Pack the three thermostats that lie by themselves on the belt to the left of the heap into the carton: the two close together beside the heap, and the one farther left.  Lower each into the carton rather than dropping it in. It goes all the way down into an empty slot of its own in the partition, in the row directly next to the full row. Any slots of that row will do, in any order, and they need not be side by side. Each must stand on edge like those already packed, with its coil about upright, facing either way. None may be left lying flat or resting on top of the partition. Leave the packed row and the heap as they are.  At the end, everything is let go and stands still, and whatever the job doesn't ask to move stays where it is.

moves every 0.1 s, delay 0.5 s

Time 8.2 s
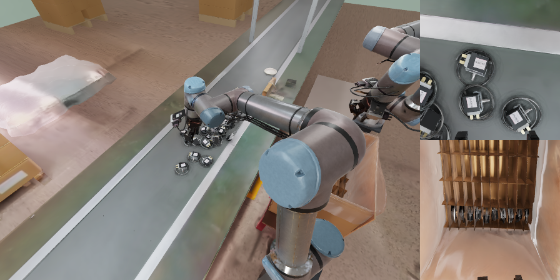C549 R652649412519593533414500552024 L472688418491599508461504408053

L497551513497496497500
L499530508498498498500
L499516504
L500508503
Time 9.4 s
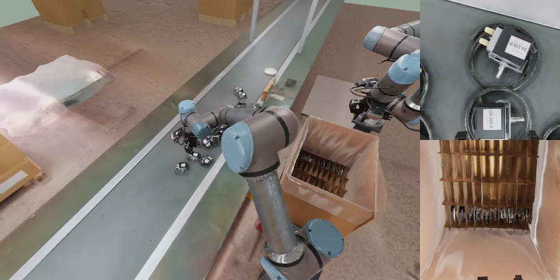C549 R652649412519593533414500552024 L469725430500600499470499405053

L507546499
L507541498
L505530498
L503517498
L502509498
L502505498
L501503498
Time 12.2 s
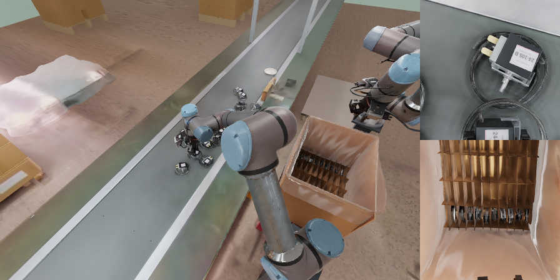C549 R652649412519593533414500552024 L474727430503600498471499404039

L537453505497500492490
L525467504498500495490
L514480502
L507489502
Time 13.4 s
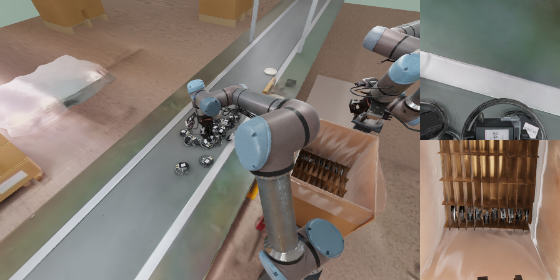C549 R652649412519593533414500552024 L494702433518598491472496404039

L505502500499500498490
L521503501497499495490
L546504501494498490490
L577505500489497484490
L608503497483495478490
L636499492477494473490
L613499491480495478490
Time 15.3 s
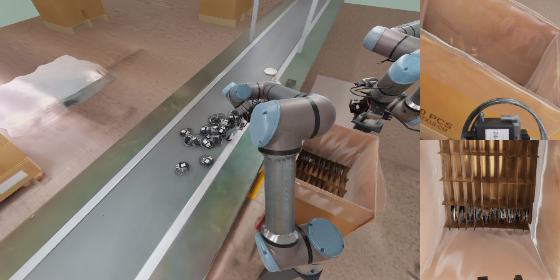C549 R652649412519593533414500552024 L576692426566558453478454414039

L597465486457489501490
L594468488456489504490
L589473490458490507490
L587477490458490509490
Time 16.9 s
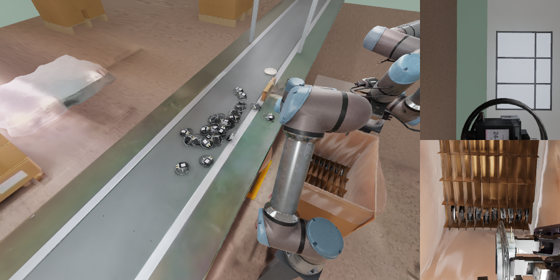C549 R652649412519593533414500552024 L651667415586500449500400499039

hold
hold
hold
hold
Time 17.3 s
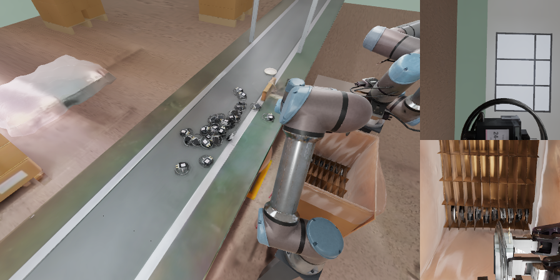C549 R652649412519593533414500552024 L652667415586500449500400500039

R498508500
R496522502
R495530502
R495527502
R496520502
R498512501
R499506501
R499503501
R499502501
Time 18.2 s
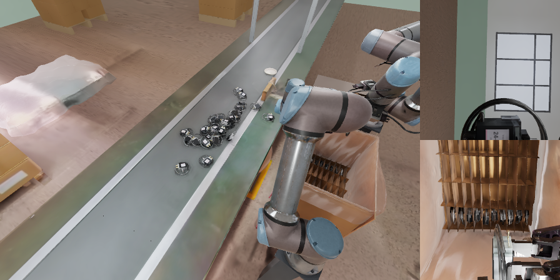C549 R651654412519593532414500552024 L652667415586500449500400500039

hold
hold
hold
hold
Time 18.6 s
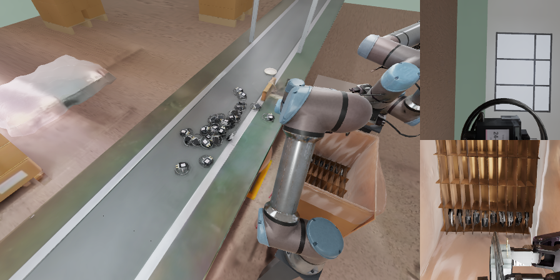C549 R651657412519593532414500552024 L652667415586500449500400500039

hold
R500499500500500500476
R500499500500500499476
R500499499500500500476
hold
R500499499500500500489
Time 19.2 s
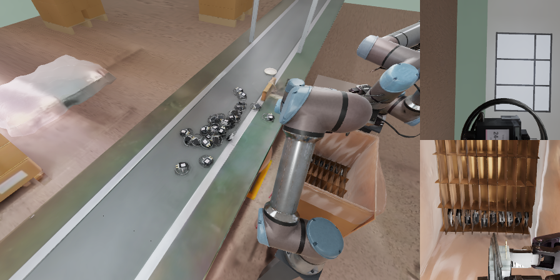C549 R651657413519593533414500552024 L652667415586500449500400500039

R500499500500500500492
R500499500500500500492
R500499500500500500492
L501500500500501500514
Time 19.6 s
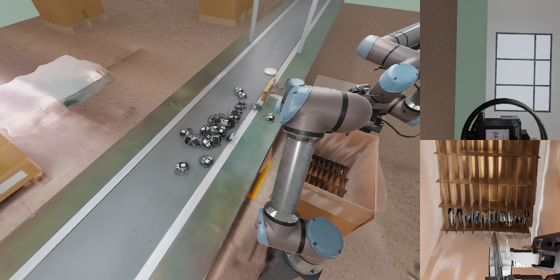C549 R651657413520592533414500552008 L652667415586500449500400500039

L501500500500501500510
L501500500500501500510
L501500500500500500510
L501501500500500500509
hold
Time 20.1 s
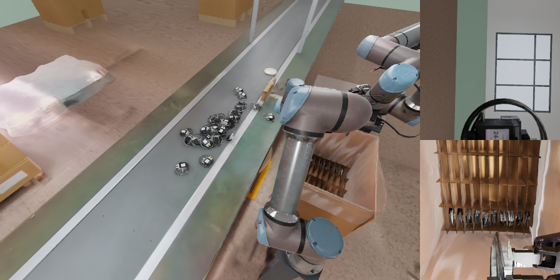C549 R651657413520592533414500552008 L651667415586500449500400500039

hold
hold
hold
hold
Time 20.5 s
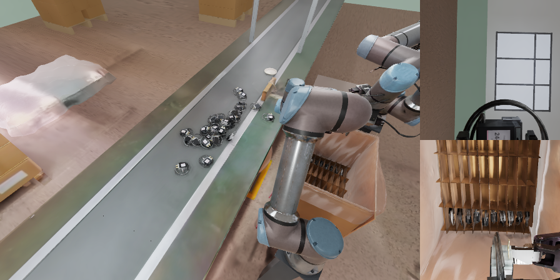C549 R651657413520592533414500552008 L652667415586500449500400500049

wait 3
L494499503
L490498506
L486497508
L472480506504502499500
L459464503509503499500
L464466501509503499500
L472471500508502499500
L483482500505502499500
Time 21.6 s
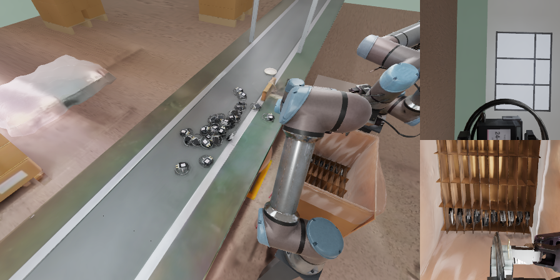C549 R651657413520592533414500552008 L651667415586500449500400500049

L491490500503501500500
L495494500
L497496500
L498497500
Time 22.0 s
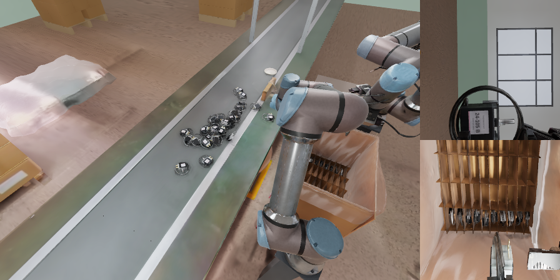C549 R651657413520592533414500552008 L643661416585502447499400495049

hold
hold
hold
hold
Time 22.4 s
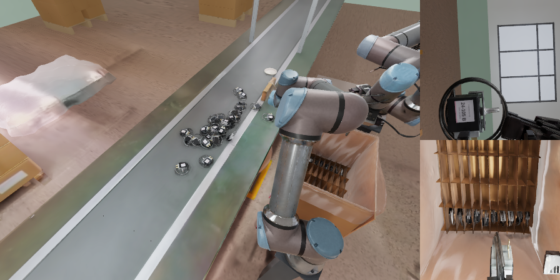C549 R651657413520592533414500552008 L641659416584503446499400493049

hold
L499502500
L493505500502501499500
L484509499505502499500
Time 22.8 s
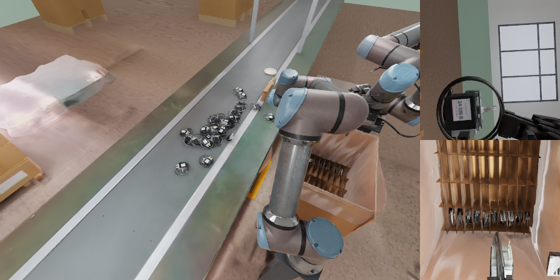C549 R651657413520592533414500552008 L640658416584503446499400492049

L473516497508503500500
L460524496512505501500
L448532494515506502500
L436540493518507504500
L425548493522508506500
L415556494524508508500
L405564496527508512500
L396571498529507515500
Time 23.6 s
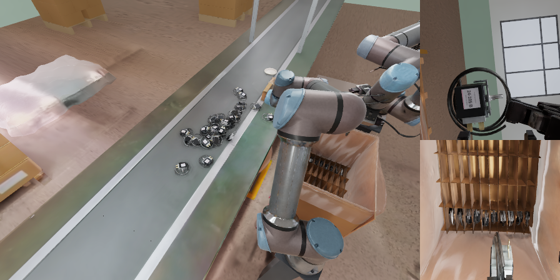C549 R651657413520592533414500552008 L633662416583507444498401484049

L388576501530506519500
L412560501523504516500
L406561504523503519500
L399562506524501522500
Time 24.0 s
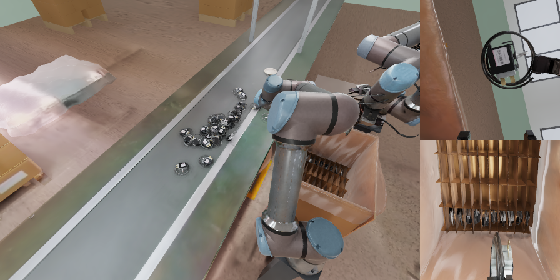C549 R651657413520592533414500552008 L615673414578522442501406466049

L384566509526500526500
L406552507521499522500
L397551508521498525500
L389548508521496527500
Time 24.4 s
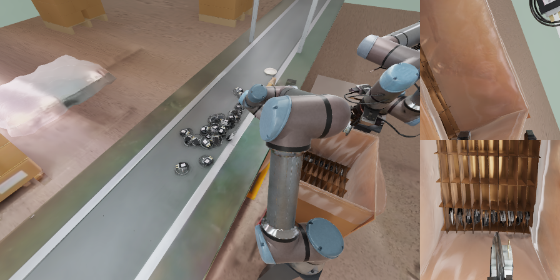C549 R651657413520592533414500552008 L591690414571545446512417445049

L376547508522494531500
L400536506517495525500
L394531505517493527500
L392526502516491528500
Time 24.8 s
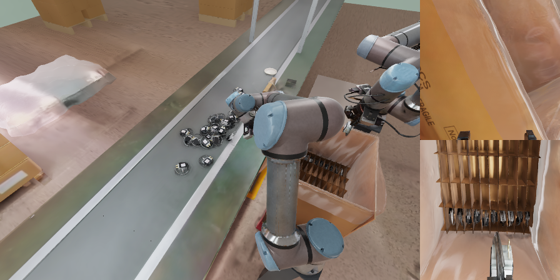C549 R651657413520592533414500552008 L566704416560568457526433430049

L384522500517490530500
L382516496516488531500
L386510493515488530500
L396505490513488527500
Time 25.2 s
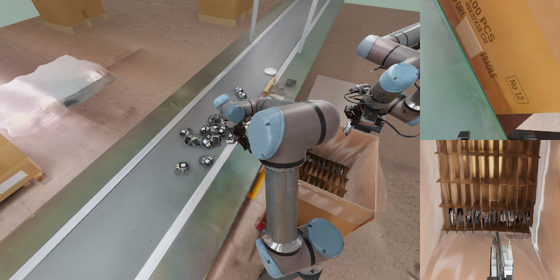C549 R651657413520592533414500552008 L540714418543586472542453422049

L411501488511489523500
L428499488509490519500
L448498490506493514500
L467498493504495509500
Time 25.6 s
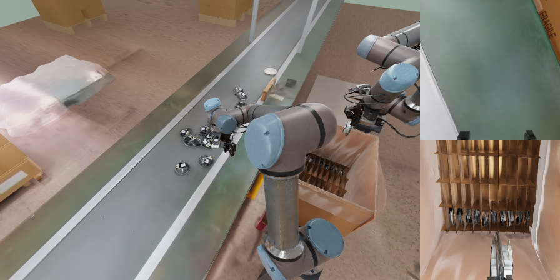C549 R651657413520592533414500552008 L513719418522597488557477422049

L481499495502497505500
L491500497
L496500498
L498501498
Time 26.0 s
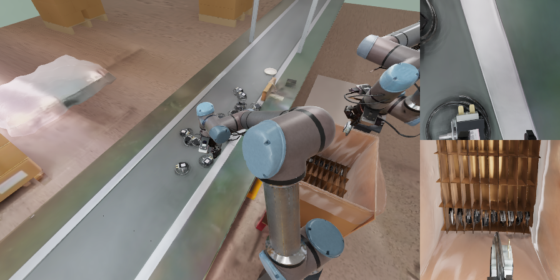C549 R651657413520592533414500552008 L492719416505600498567495426049

hold
hold
hold
hold
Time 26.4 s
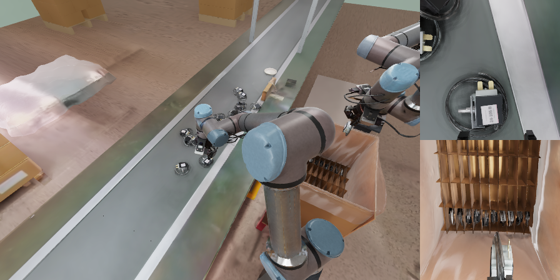C549 R651657413520592533414500552008 L488718415500600500569500427049

hold
hold
R498505500
R493518499
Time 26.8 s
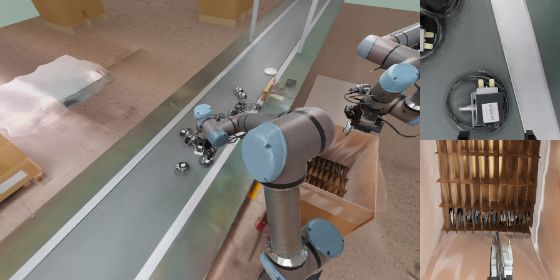C549 R651657413520592533414500552008 L487718415500600500569500428049

R486539499
R480564500500499500492
R475589502
R474612505499499499492
R477629510
R484604509
R490611514
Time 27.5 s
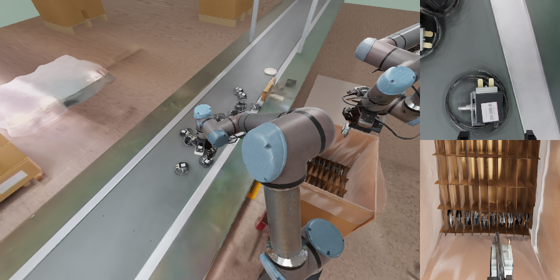C549 R649662412520592533414500552008 L487718415500600500569500428049

R497616519500499499492
R505626525
R507600521
R514600525500498499492
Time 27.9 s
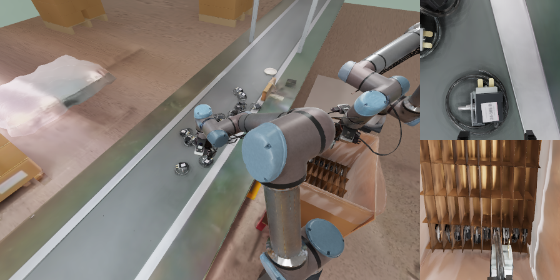C549 R642689413520593532414501551008 L487718415500600500569500428049

R520596527
R525594530
R528587530
R528573527
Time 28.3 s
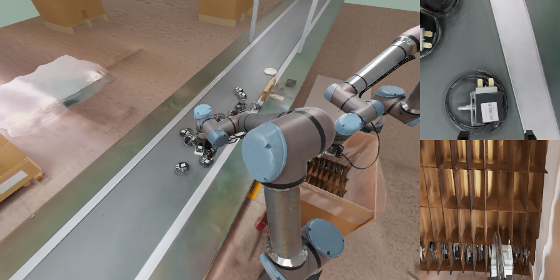C549 R641716417520593532414501550008 L487718415500600500569500428049

R523554521
R516534514
R510520508
R505510505
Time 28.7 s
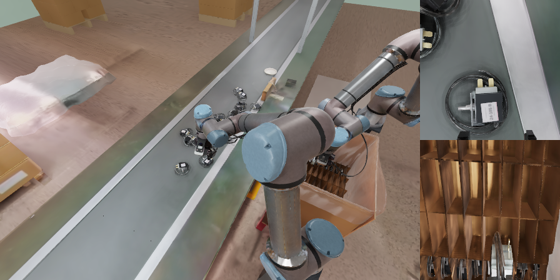C549 R646739424520592532413502549008 L487718415500600500569500428049

R503505503
R502503502
R501501501
hold
